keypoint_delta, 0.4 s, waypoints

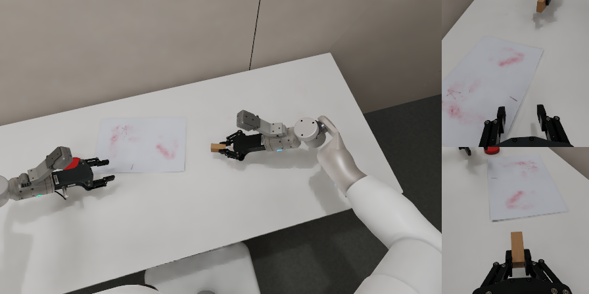R 10 744 330, -86 50 7, 8 0 100, 16. L -330 748 258, 77 50 39, 46 -1 -89, 46. Camera 827, 0 91 41, 100 0 0

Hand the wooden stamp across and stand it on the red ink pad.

R397489484512500457497500426 L599486518501498454531498456
